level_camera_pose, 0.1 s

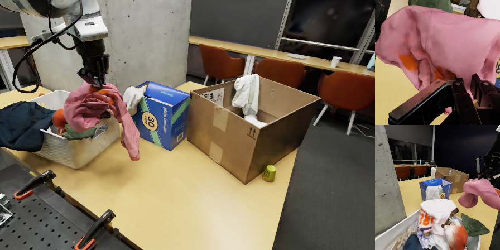R -253 261 622, 2 98 18, 16 -18 97, 15. Camera 612, 4 52 85, 100 -7 0
R437565406502598518516482597015

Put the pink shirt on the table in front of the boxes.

R444566400503598518516482597000
